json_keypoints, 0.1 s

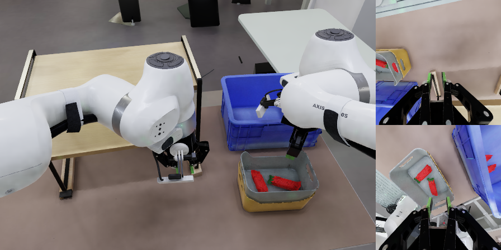R 389 -374 164, 1 1 -100, 82 -57 0, 42. L 382 -76 155, -2 -9 -100, 10 99 -9, 32. Camera -69 -11 806, 68 -11 -73, -16 -99 0
{"right": {"points": [388.1, -375.4, 284.5, 363.6, -356.6, 164.4, 414.9, -392.0, 164.5]}, "left": {"points": [384.3, -64.7, 274.7, 384.7, -50.0, 152.8, 379.6, -101.4, 157.7]}}

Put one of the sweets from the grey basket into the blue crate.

{"right": {"points": [374.6, -371.4, 279.8, 349.1, -355.8, 159.6, 402.1, -387.0, 160.1]}, "left": {"points": [384.7, -59.7, 274.1, 385.5, -45.2, 152.2, 380.4, -96.7, 157.1]}}
